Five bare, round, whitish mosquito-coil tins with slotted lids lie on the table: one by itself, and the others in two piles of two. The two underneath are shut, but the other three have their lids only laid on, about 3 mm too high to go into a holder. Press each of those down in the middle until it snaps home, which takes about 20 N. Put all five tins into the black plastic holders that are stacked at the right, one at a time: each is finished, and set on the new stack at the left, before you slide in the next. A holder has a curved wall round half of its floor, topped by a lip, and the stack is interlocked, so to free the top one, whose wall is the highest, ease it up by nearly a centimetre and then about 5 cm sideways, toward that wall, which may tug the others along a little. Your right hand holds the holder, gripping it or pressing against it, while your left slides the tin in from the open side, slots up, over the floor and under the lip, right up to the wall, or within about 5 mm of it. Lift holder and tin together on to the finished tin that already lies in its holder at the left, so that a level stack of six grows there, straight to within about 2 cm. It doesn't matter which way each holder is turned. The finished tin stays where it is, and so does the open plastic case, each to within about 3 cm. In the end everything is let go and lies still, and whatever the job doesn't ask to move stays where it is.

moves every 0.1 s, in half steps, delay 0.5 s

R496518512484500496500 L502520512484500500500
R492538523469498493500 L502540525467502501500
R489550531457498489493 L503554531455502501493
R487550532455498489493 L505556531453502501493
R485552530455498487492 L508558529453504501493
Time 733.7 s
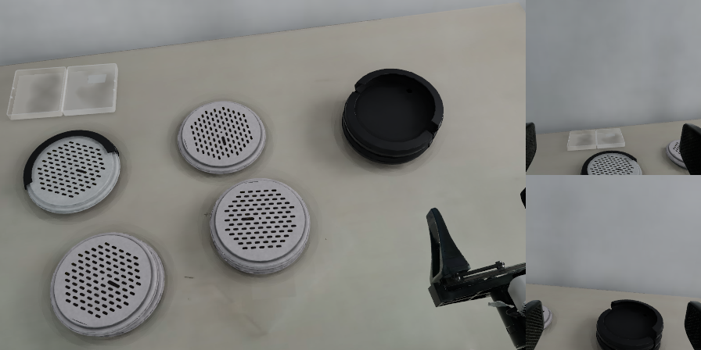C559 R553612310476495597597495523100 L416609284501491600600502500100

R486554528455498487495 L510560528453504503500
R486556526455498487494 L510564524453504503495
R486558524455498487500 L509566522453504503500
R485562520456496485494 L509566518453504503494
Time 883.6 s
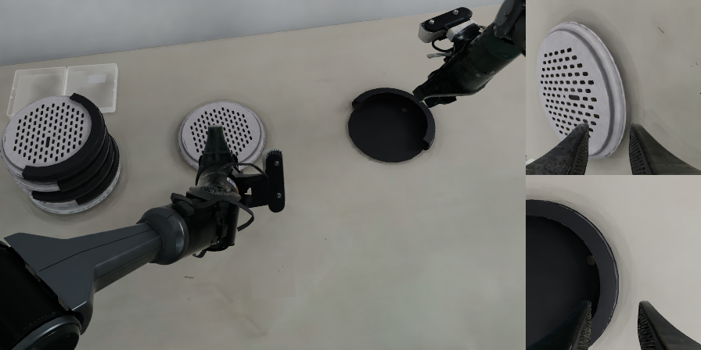C559 R568660384484595526589502545034 L480666352496571570505570429030

hold
R495522507500498500500 L498518512500498502492
R487542516500494500500 L500534524500498502492
R487556520 L497542530
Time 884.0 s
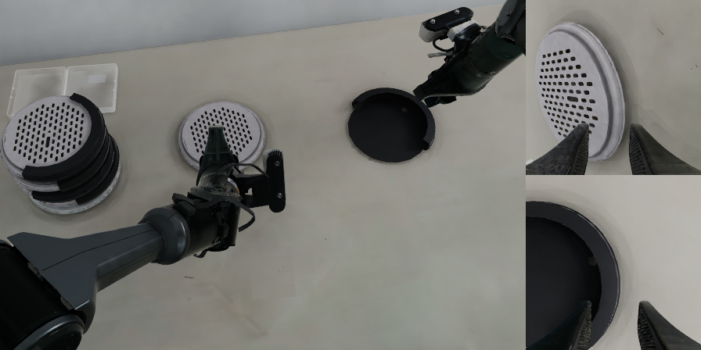C559 R568660384483595526589503545034 L480666352496571570505570429030

R486558524 L495538530
R488542524 L491526529
R486530522 L491516529
R489516519504498499466 L491512519498500498478
R491508517504498499466 L493512509498502500478
R492502513504498499481 L491514503496502501481
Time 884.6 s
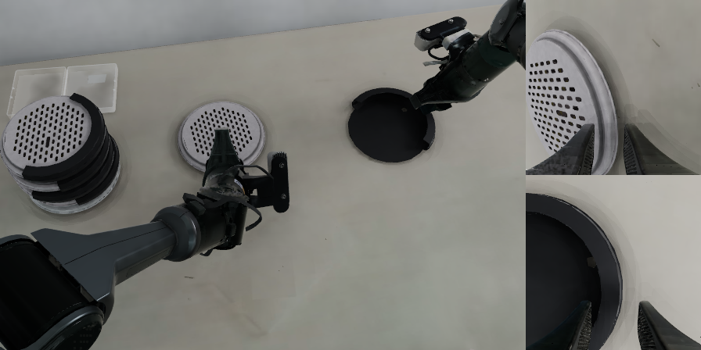C559 R568668385482596524589505546034 L481673355495571570504570429022

R494500513504500499484 L492514501496502501481
R494500513504500499484 L492514499496500501481
R492500511504500499484 L492516499
R495468509 L492484497
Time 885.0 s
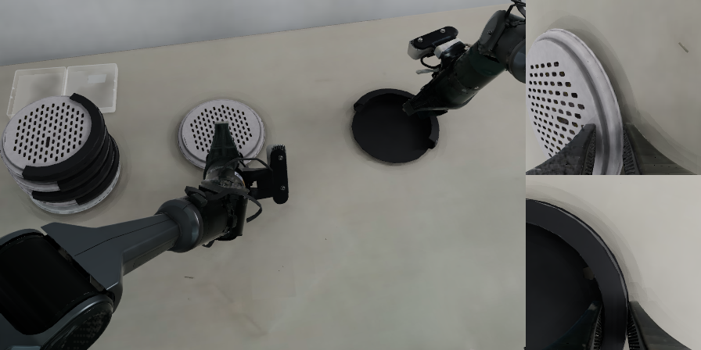C559 R567672386482596524588505547017 L481672359495570571505572430020

R497438506 L492454497
R500444500 L493440495
R502458498 L498432498
R503478496 L500434500
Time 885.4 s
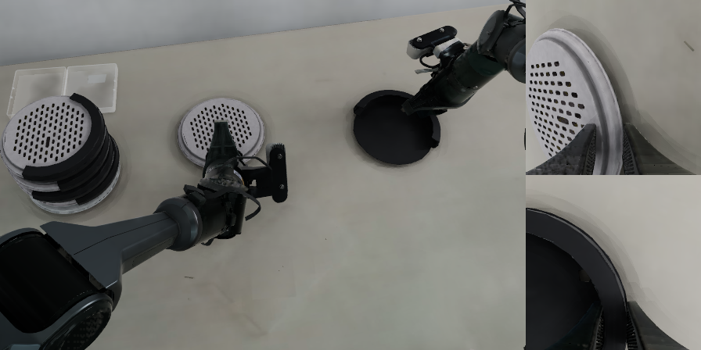C559 R567671387482595525588504547017 L481672359495570572505572430020

R505488497 L500438502
R503488496 L498442502
R503488496 L498444502507498497490
R502490498 L499446504507498497490
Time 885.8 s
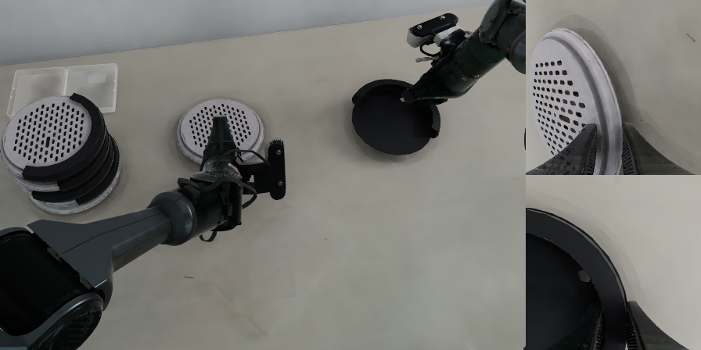C559 R566665388482595526588504547017 L480668358496572569503569428018

R502492498 L499448504507498497490
R502496500 L497450504
L497446504504496499490
L497450506504496499490
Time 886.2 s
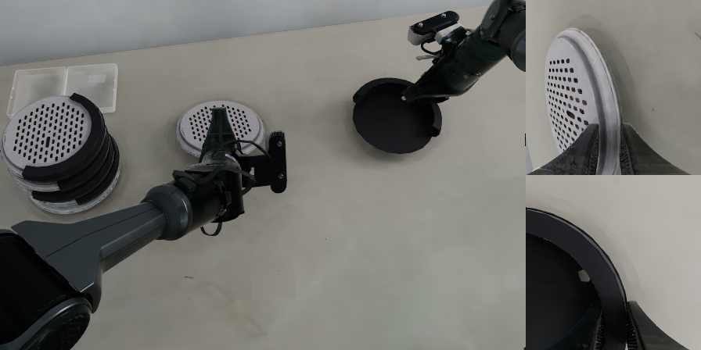C559 R566665388482595525588504547017 L480664358496573568503569427016

L499454506507496497490
L499458506507498497490
L499460506507498497490
L499460506507498497490
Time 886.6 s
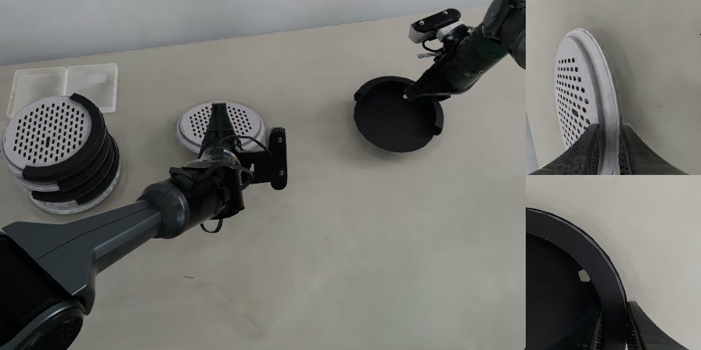C559 R566664388483595526588503547017 L480662358496573569502569427015

L501460506507498497490
L501468504507498497490
L500480502
L500492502
